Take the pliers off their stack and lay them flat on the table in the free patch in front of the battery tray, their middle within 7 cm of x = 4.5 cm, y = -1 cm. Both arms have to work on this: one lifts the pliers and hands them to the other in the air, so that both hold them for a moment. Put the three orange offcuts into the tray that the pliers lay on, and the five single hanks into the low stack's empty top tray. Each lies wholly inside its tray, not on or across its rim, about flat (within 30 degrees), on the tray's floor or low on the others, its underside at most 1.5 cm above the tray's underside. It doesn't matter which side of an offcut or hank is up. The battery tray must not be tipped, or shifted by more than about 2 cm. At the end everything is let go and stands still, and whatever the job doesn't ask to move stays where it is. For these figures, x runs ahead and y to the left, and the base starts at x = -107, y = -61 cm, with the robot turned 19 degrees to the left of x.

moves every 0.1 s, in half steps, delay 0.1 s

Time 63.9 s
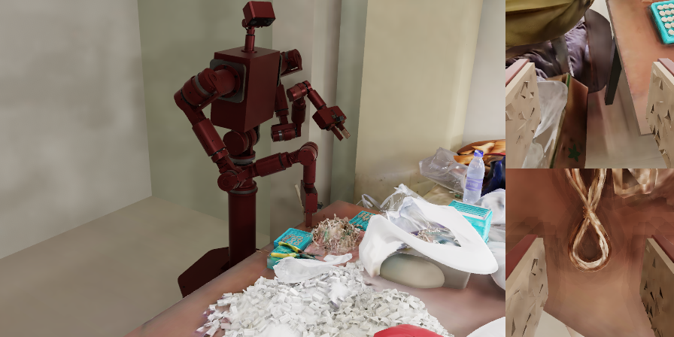C520 R556713675501600499504499400032e489667680 L602654761553564445428500431037e554668838 E466557

R498518499
R500516500
R500508500500500500473
R500502500500500500473
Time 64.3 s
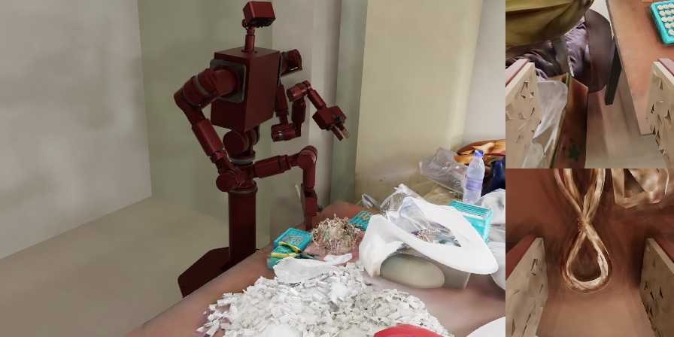C520 R556716675502600499504499400022e488667680 L602654761553564445428500431037e554668838 E466557

R500500500500500500495
R500500500500500500495
R500500500500500500495
R490498501
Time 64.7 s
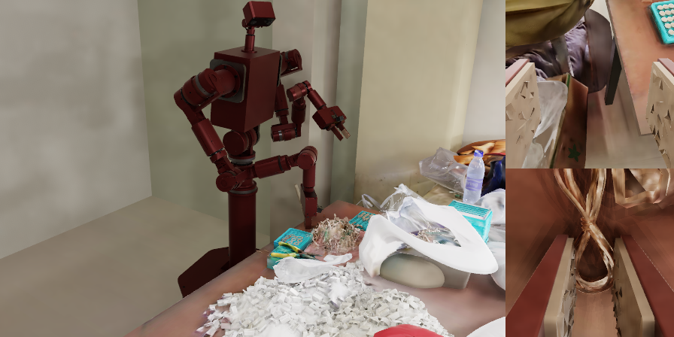C520 R556717675501600500504499400012e488667680 L602654761553564445428500431037e554668838 E466557

R479498504
R474492506
R475484504
R483474490500508500490
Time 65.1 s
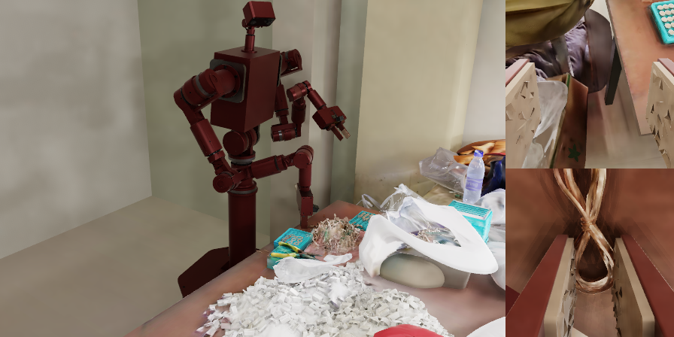C520 R552716675501600499504499400012e485668680 L602654761553564445428500431037e554668838 E466557

R490466478500516500490
R490464462500524500490
R486468453500532500490
R485468450500534500490
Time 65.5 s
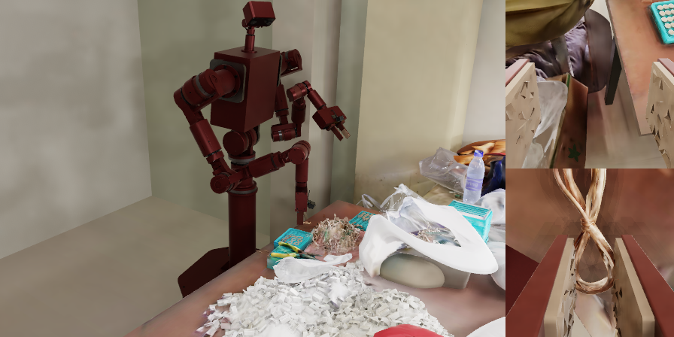C520 R548709670500600500489500401012e485668679 L602654761553564445428500431037e554668838 E466557

R485466450500534500490
R485466450500534500490
R485466450500534500490
R486470455500530500490
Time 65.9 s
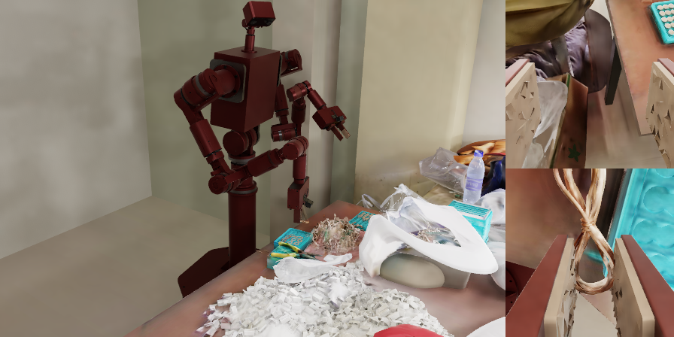C520 R545702659500600500463500407012e486667675 L602654761553564445428500431037e554668838 E466557

R488474461500526500490
R494486478500514500490
R500496496
hold
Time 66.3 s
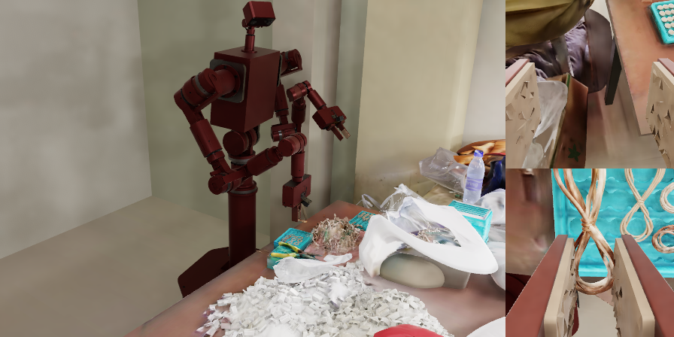C520 R543698652500600500450500414012e487665672 L602654761553564445428500431037e554668838 E466557

hold
R499510502500502500490
R498520503500506500490
R497522505500508500490
R497522505500506500490
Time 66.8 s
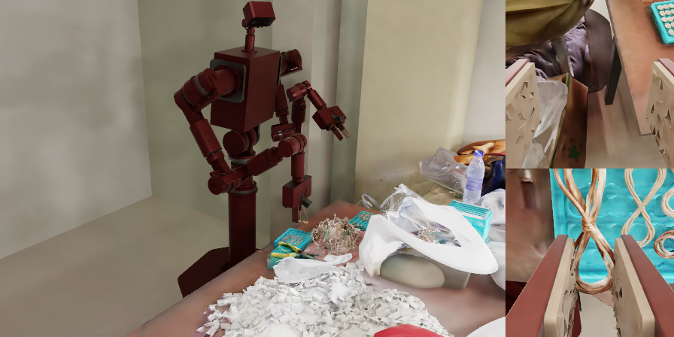C520 R543699652501600499447500415012e487666673 L602654761553564445428500431037e554668838 E466557

R498522503500506500490
R497522505500508500490
R497522505500506500490
R497524505502506501490
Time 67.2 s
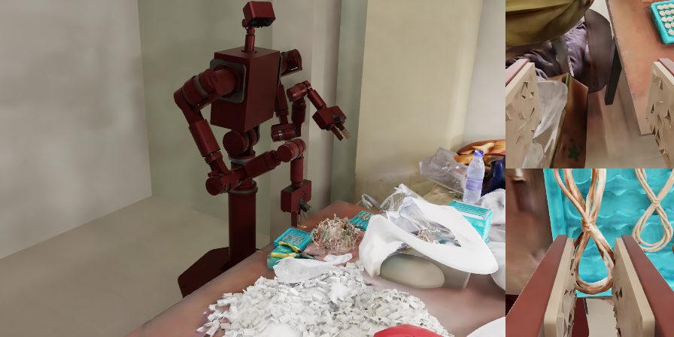C520 R543704653501600499443499418012e485667675 L602654761553564445428500431037e554668838 E466557

R498522503
R499518502
R500510500500500500514
R500502500500500500514
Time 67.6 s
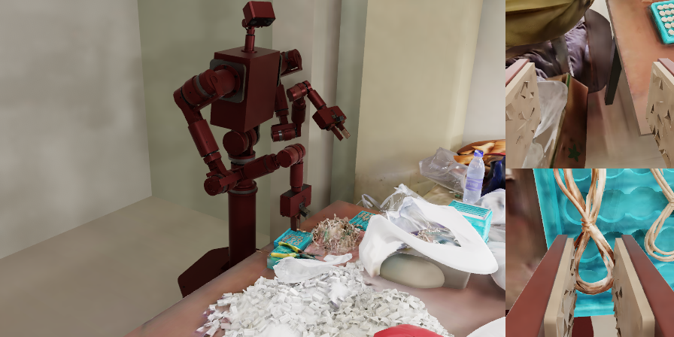C520 R543708654501600499441500419016e483668677 L602654761553564445428500431037e554668838 E466557

hold
hold
hold
hold
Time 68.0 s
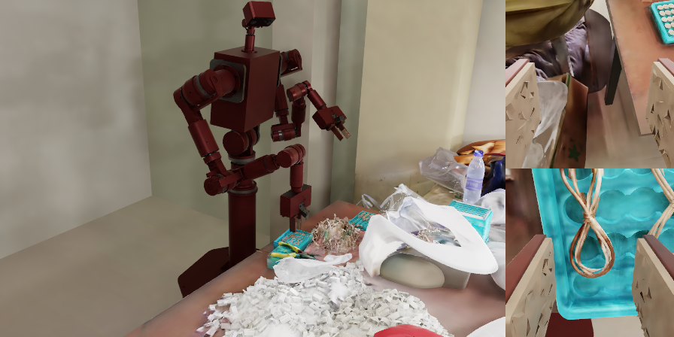C520 R543708654501600499441500419026e483668676 L602654761553564445428500431037e554668838 E466557

R501476494500502500504
R500452488500504500500
R498452471498510499500
R497460457500516500500
R499480474500510500500
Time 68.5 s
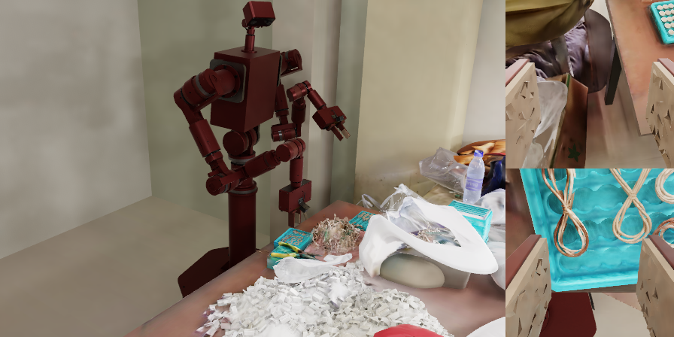C520 R542701650500600500437500422030e486666674 L602654761553564445428500431037e554668838 E466557

R501496494
hold
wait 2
R501498478500506500500e503496486
R499494421499518502500e508482449
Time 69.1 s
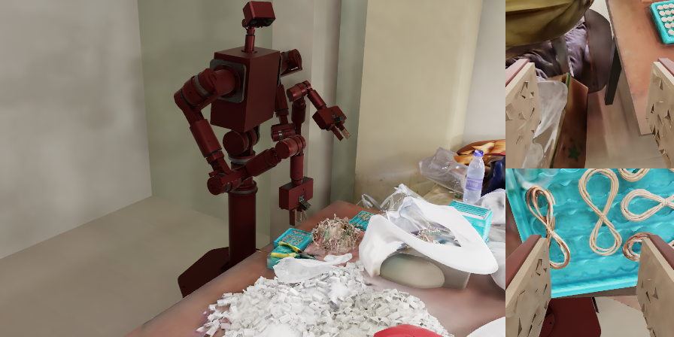C520 R542699647500600499434500425030e488664669 L602654761553564445428500431037e554668838 E466557

R494486365499530502500e508468413
R488474339498538499500e507454398
R484470355499536497500e503454410
R489474402499524497500e501466438
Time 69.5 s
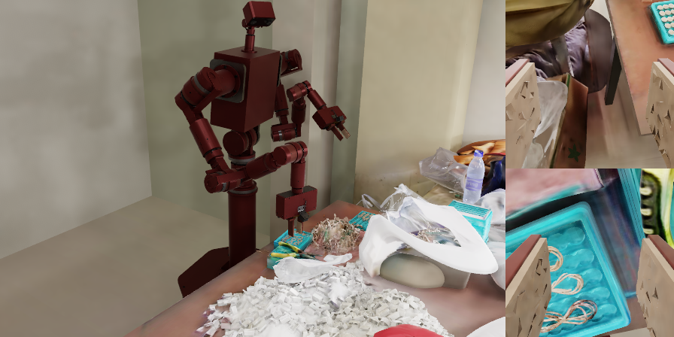C520 R539696619499600499418499442030e488659655 L602654761553564445428500431037e554668838 E466557

R497488461501510498500e500484475
R499496493
hold
hold
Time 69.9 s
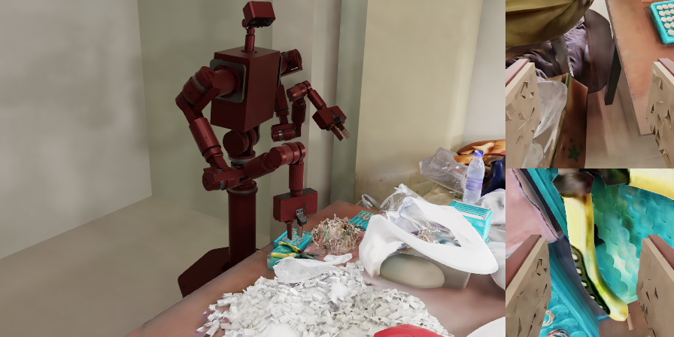C520 R538693610500600499414500449030e488655648 L602654761553564444428500431037e554668837 E466557

hold
R502510501500498500500
R504520505499496502500
R504524505499496502500
R504524505500494500500
R502524504
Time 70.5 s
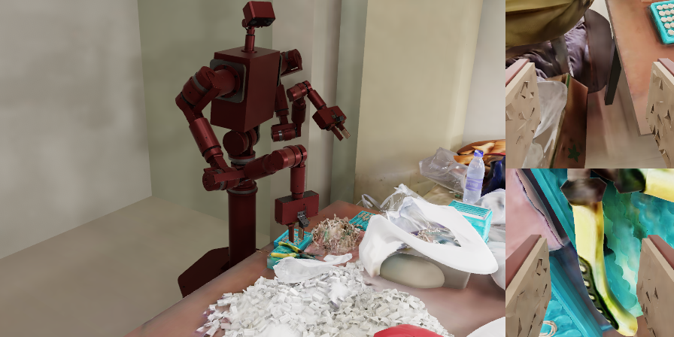C520 R540696611501600499415500447030e488655649 L602654761553564444428500431037e554668837 E466557

R502524501
R502524501
R500524500
R500520500
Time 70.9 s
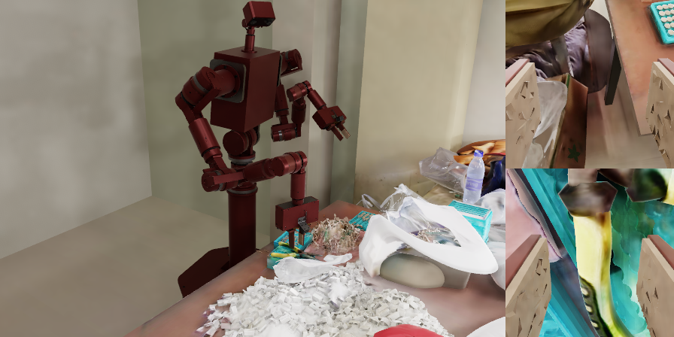C520 R540702611501600499416500446030e487657651 L602654761553564444428500431037e554668837 E466557

R499516502
R499510502500500500471
R500502500500500500471
R500500500500500500486
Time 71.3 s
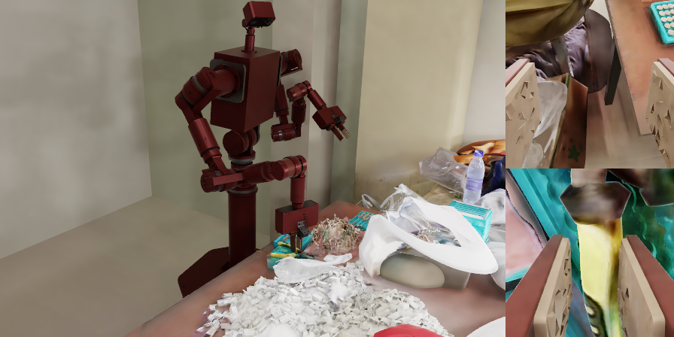C520 R540704611500600499416500446015e486658651 L602654761553564444428500431037e554668837 E466557

R500500500500500500486
R501500498500500500486
R500486500
R500470500
R510456519
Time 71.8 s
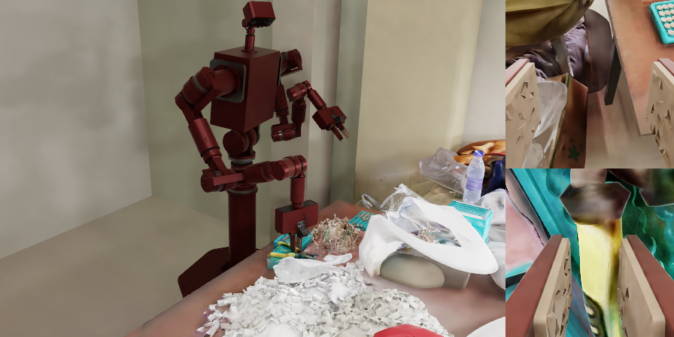C520 R540703612500600500416500446015e487657652 L602654761553564444428500431037e554668837 E466557

R519446539
R528446560
R535446573
R529456562
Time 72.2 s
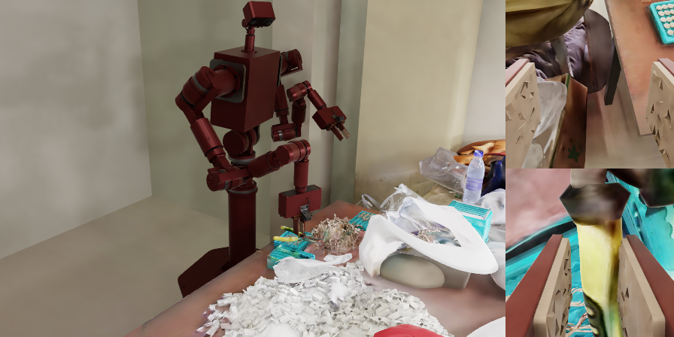C520 R544692621500600500416500446015e492656654 L602654761553564444427500431037e554668837 E466557

R524466548
R514482524
R504496505
hold
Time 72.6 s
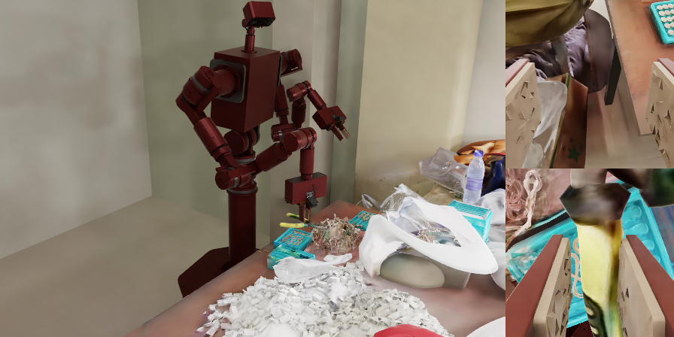C520 R548687630500600500416500445015e497655657 L602654761553564444428500431037e554668837 E466557

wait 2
R502500504e502500501
R513502517500504500490e507500508
R527504534503508499490e516498516
R538504551504510500490e521496524
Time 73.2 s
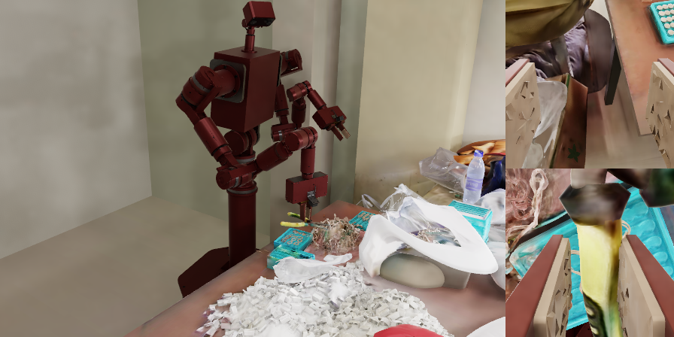C520 R550687632500600500414500448015e498655659 L602654761553564444428500431037e554668837 E466557

R546504565502514501490e527496529
R552504578502516501490e529494537
R557504590504518500490e534492542
R559502598503520499490e535490547
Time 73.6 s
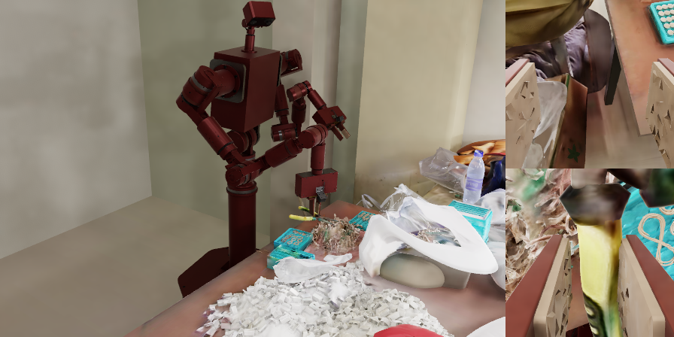C520 R560688647499600502408500460015e504654666 L602654761553564444427500431037e554668837 E466557

R556498603502520501490e536488550
R552496607499520502490e536484550
R548496610499522502490e533484551
R543492607500522500490e529484551
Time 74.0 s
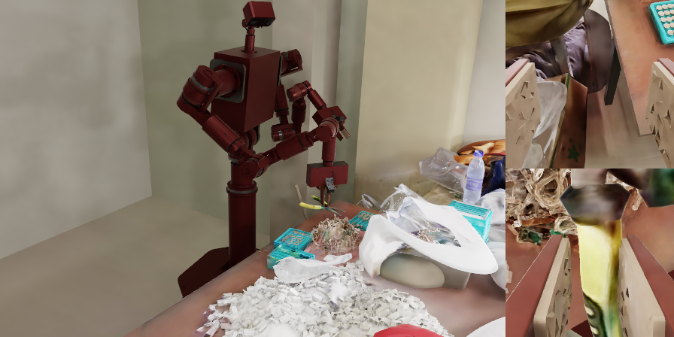C520 R572688669499600503403500477015e511651676 L602654761553564444427500431037e554668837 E466557

R537490601498520499490e525484549
R531492596498518499490e524484548
R523492584497516501490e520484541
R519492573496514500490e517486535
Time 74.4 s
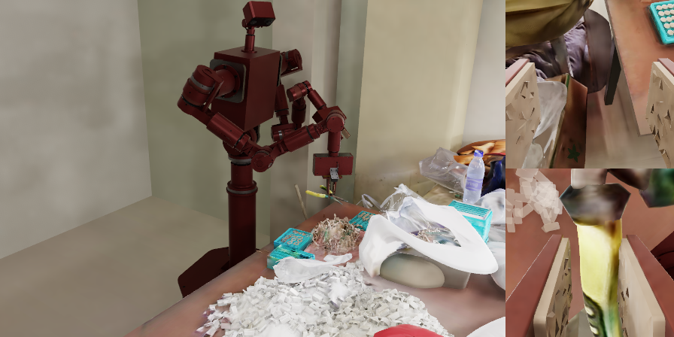C520 R579686691499600502400500493015e517648686 L602654761553564444427500431037e554668837 E466557

R515492559497512498490e511488529
R508494543498510499490e506492522
R504496525e505496512
R502498508e502498504
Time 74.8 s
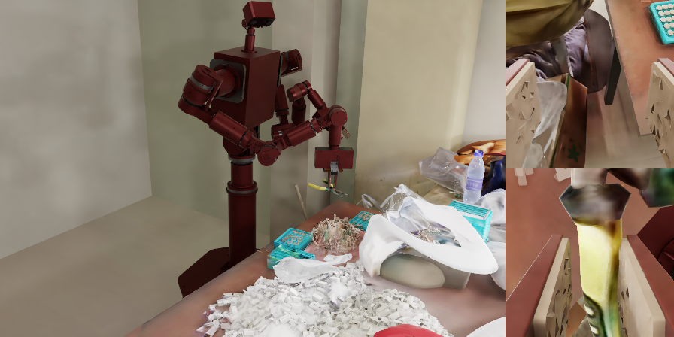C520 R582685702500600500400500502015e519645692 L602654761553564444428500431037e554668837 E466557

hold
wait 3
L493502484500502500500e504498498
L474510444498506499500e513494489
L451522401498512499500e523488481
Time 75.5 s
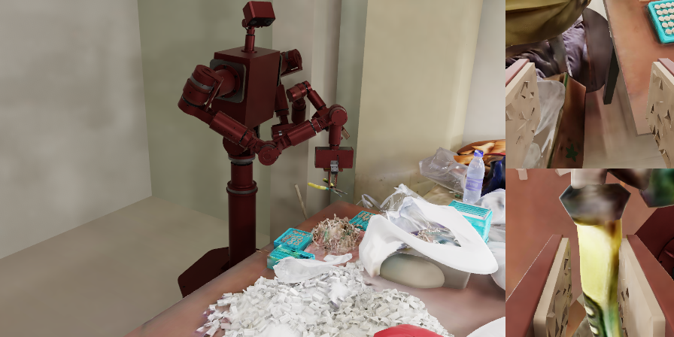C520 R582685703500600500400500502015e520645692 L601655758552564444427500432037e555667837 E466557

L429538374498516499500e529484473
L416556372500514500500e529480468
L417572386501514498500e529478468
L427578410503512499500e526482474
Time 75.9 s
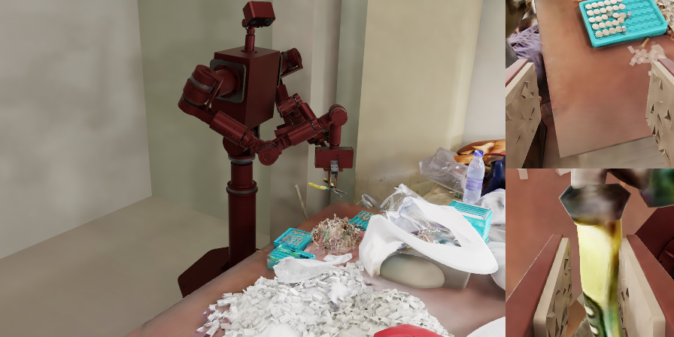C520 R582685703500600500400500502015e520645692 L585665732547563438421499439037e560664831 E466557

L447570440503508499500e520484477
L469544466e511490485
L491516488e502496492
hold
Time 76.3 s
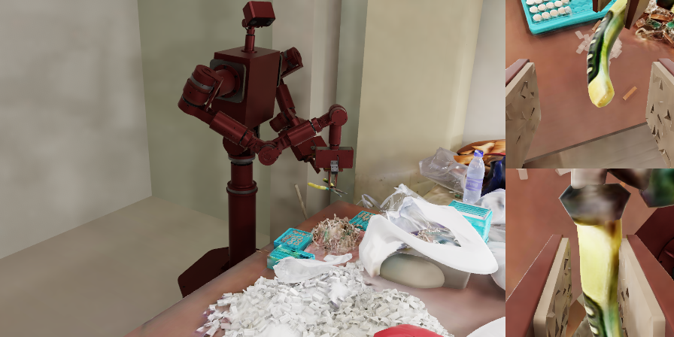C520 R582685703500600500400500502015e520645692 L575677721544564437418500443037e564661828 E466557

hold
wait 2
L507514488e509494492
L522544464e529482485
L531548462503498499500e532480484
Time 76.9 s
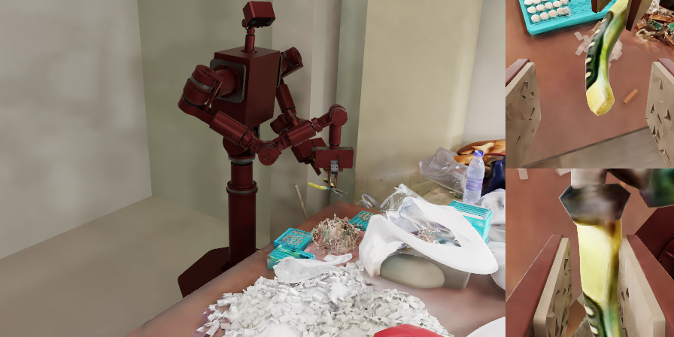C520 R582685703500600500400500502015e520645692 L576680718544564437418499443037e565660827 E466557

L519522483e515488490
L504502498
hold
hold
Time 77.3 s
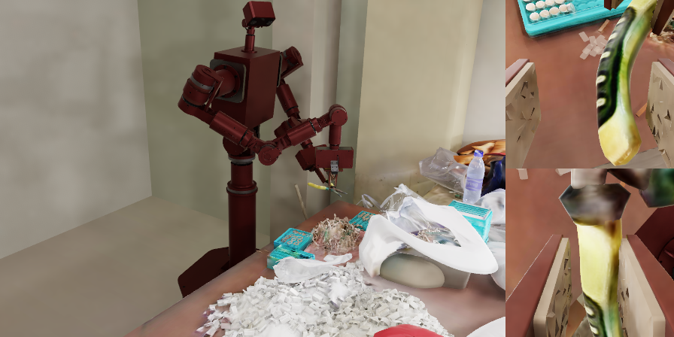C520 R582685703500600500400500502015e520645692 L580684715545564438418501442037e569658825 E466557

hold
L500500500500500500463
L500500500500500500463
L500500500500500500486
L500500500500500500486
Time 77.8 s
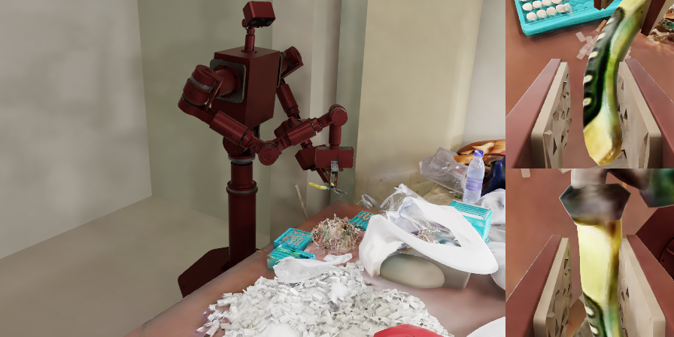C520 R582685703501600500400501502015e520645692 L580684715544564438418500442015e569658825 E466557

L500500500500500500486
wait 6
R500500500500500500518
R500500500500500500518
R502500501500502500507
hold
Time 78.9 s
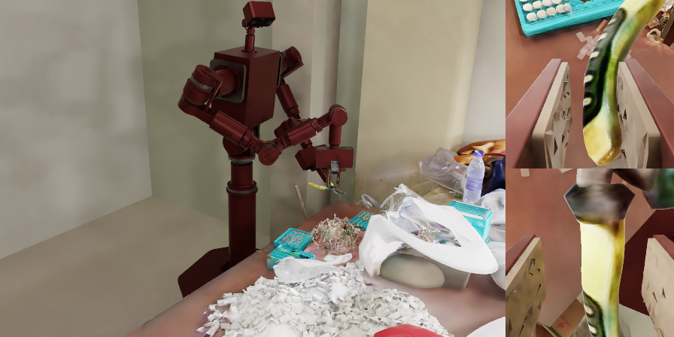C520 R582685703500600500400500501033e520645692 L580684715544564438418501442015e569658825 E466557

hold
hold
R500480500
R500460500
R500456500
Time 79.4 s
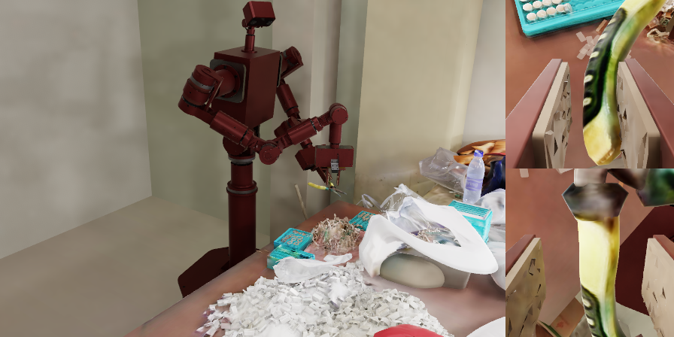C520 R582682703499600500400499501033e521644692 L580684715544564438418501442015e569658825 E466557

R500454500
R502472501
R502494501
hold
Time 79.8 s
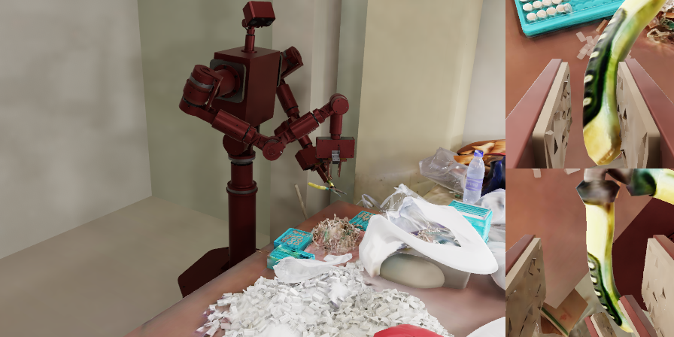C520 R583674703500600499400500501033e523640692 L580684715544564438418501442015e569658825 E466557

hold
hold
L505510503500496500490e500500500
L516532512502486504490e498500499
L528556523506472506490e494498494
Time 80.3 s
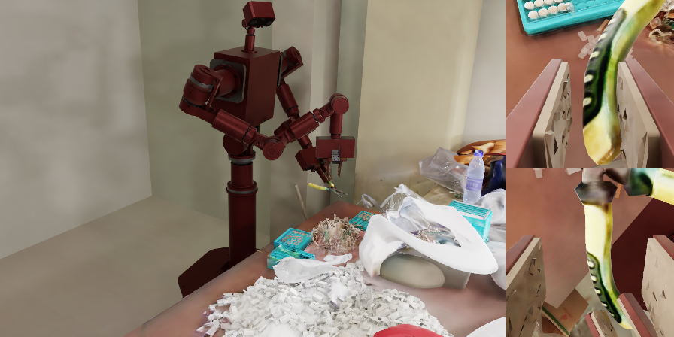C520 R583674703500600499400500501033e524640692 L581686715546565439420500440015e569658825 E466557

L541572533505462503490e490498490
L548572541503458502490e490498490
L551566547503456499490e490498490
L549554547500460496490e491498488
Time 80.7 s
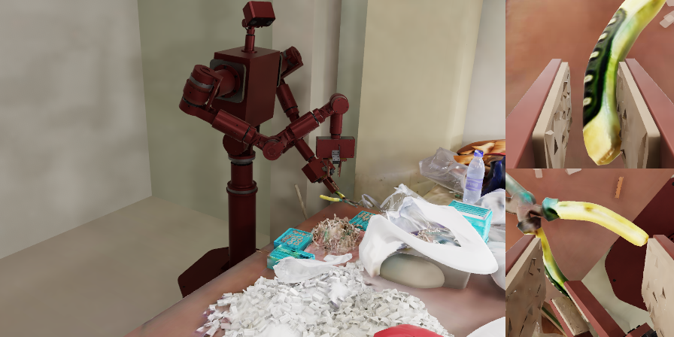C520 R583674703500600499400500502033e524640692 L591701723560568457442500419015e567658823 E466557

L539536536498470495490e493498492
L524520523498482495490e494498494
L509506508499494497490e498500496
hold
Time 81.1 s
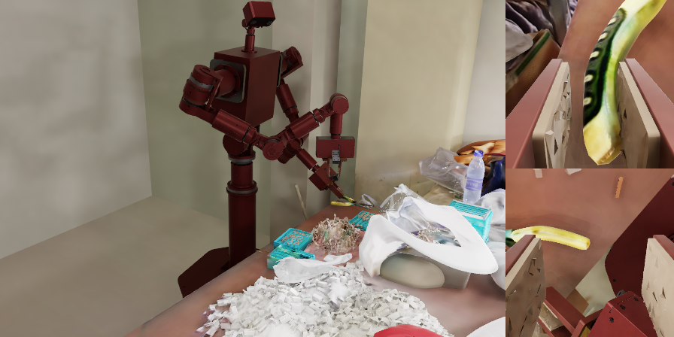C520 R583674703500600499400500502033e524640692 L598708730569565469459501409015e566657822 E466557

hold
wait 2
L500508500
L497518501
L500520500
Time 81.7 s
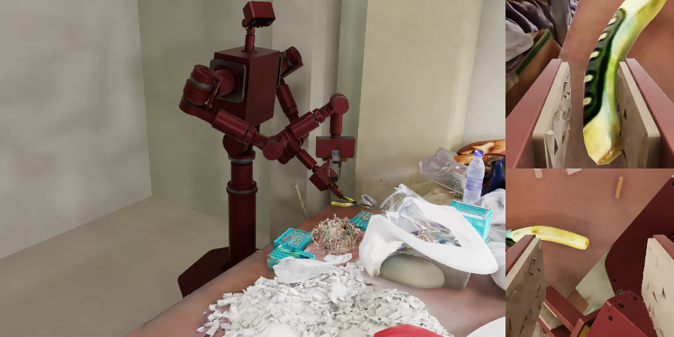C520 R583674703500600499400500502033e524640692 L598709730569565469459500409015e566658822 E466557

L500518500
L500514500
L500512500e509492492
L500508500500498500523e509492492
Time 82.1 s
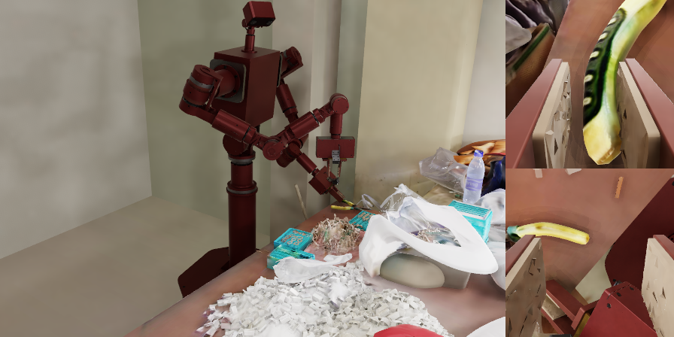C520 R583674703500600499400500502033e524640692 L597713730569565469459500409015e565658822 E466557

L502500501501498498523
L500500500500500500509
hold
hold
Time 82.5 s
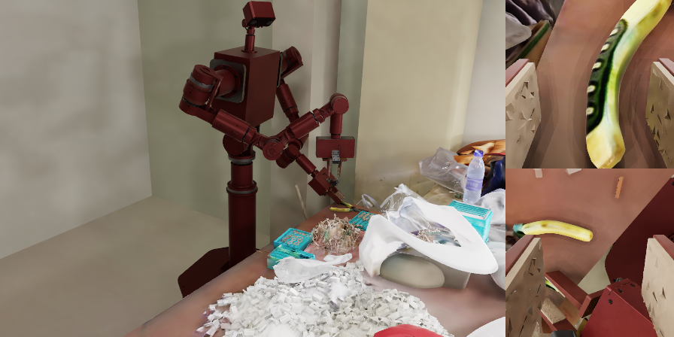C520 R583674703500600499400500502033e524640692 L597713730570565470459501409037e566657821 E466557

hold
L494494503
L484486507
L476472514
L469464519
L482450527
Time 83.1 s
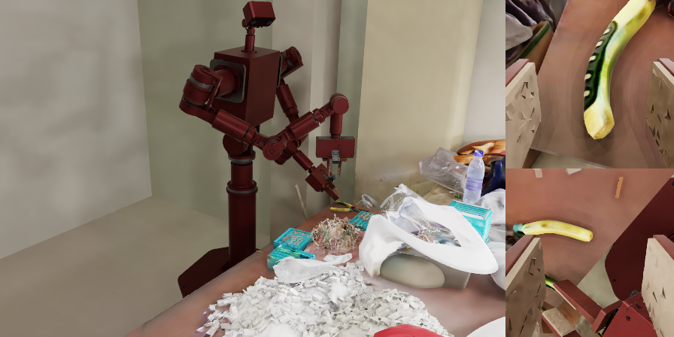C520 R583674703500600499400500502033e524640692 L593708732569565469459500409037e566658822 E466557

L500438537
L510432543e540496523
L518430545e545492521
L516444532
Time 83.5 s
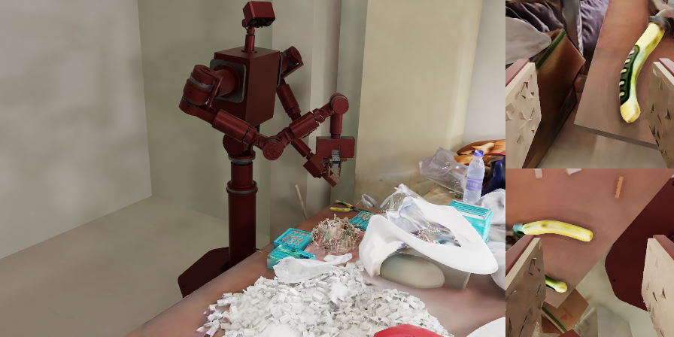C520 R583674703500600499400500502033e524640692 L593695740569565469459500409037e571658827 E466557

L509464521
L506484510
L502496501
hold
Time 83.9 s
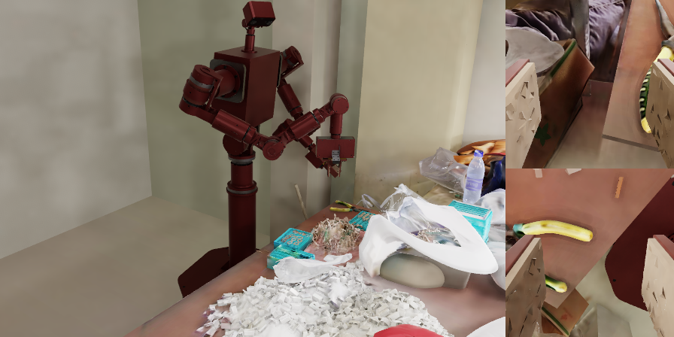C520 R583674703500600499400500502033e523641692 L594689744569565469459500409037e574658829 E466557

hold
R499522497500504500500e489512499
R494576490501510498500e468540496
R484634484500516500500e441566494
R468664484499518502500e427574495
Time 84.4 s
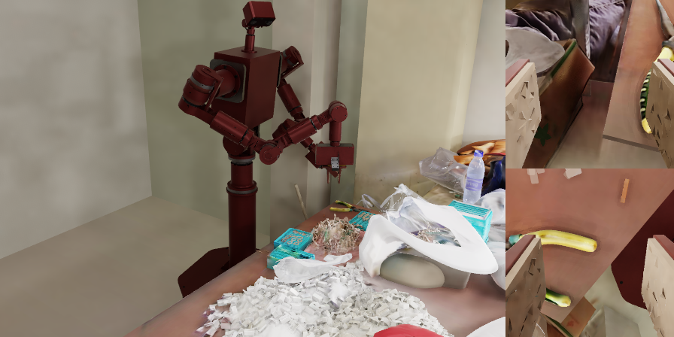C520 R582689701502600499400502509033e517647691 L595689744569565469459500409037e574658829 E466557

R459652491500516500500e426566497
R466600495502510501500e448542498
R482540499e479516500
R497506501
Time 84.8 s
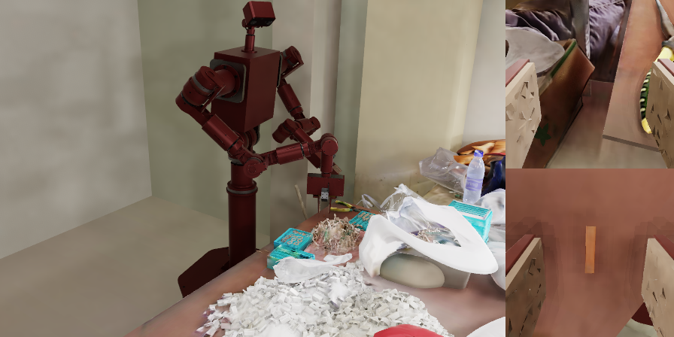C520 R575712700500600500401500517033e506657691 L595689744569565469459500409037e574658829 E466557

hold
hold
hold
R502502501498502499488
R502504501498504499488
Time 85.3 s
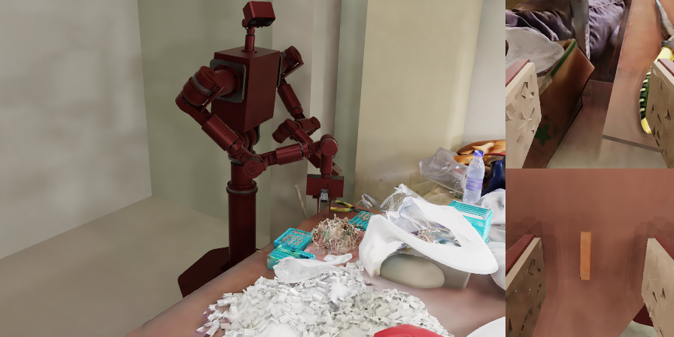C520 R574713700500600500402500517030e506658691 L594689744569565469459500409037e575658829 E466557

R502506501
R502506501500504500500
R503504502
R503506502500504500500e504498489
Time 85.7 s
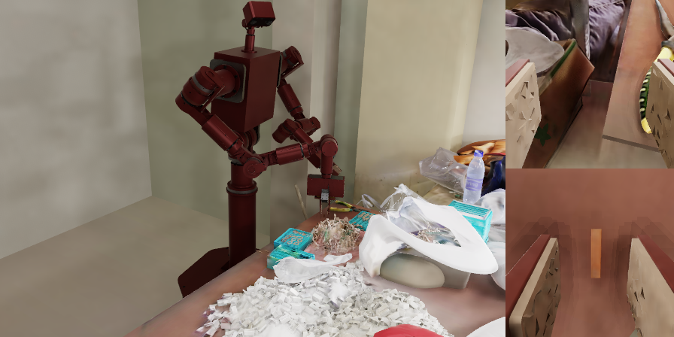C520 R575713700501600500402501519023e506658691 L595689744569565469459500409037e575658829 E466557

R502506501e503498486
R501506498
R501506498
R500506500
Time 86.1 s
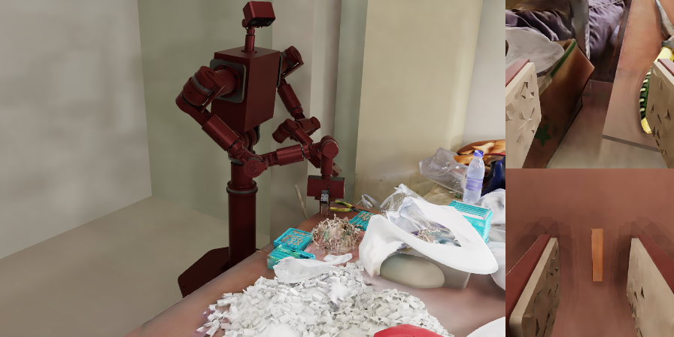C520 R576714700501600500402501521023e506658690 L594689744569565469459500409037e575658829 E466557

R500506500
R500506500
R500506500
R500504500
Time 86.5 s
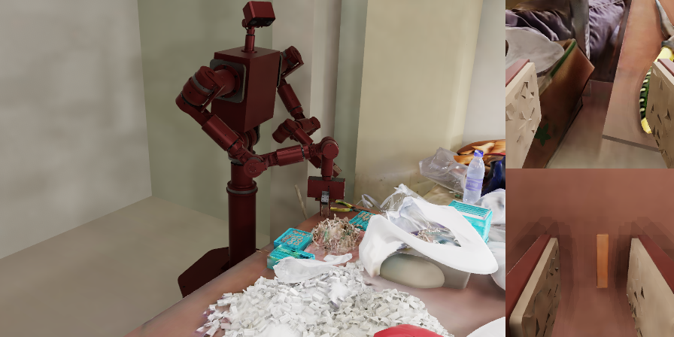C520 R576715700501600500402501521023e506658689 L594689744569565469459500409037e575658829 E466557

R500504500e502498488
R500504500e503498486
R500506500
R502506501
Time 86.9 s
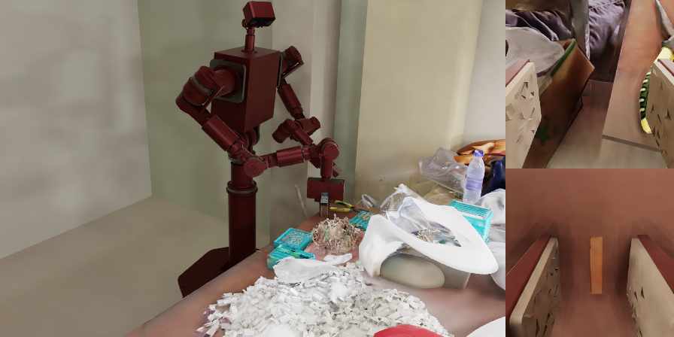C520 R576716700501600500402500521023e506658688 L594689744569565469459500409037e575658829 E466557

R500504500
R500500500
R500500500
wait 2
R500500500500500500478
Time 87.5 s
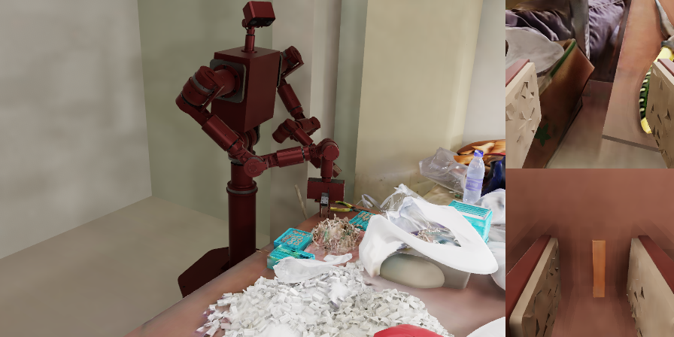C520 R576717700500600500402500521023e506658688 L594689744569565469459500409037e575658829 E466557

R500500500500500500478
hold
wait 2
R498468495
R496438491500496500498
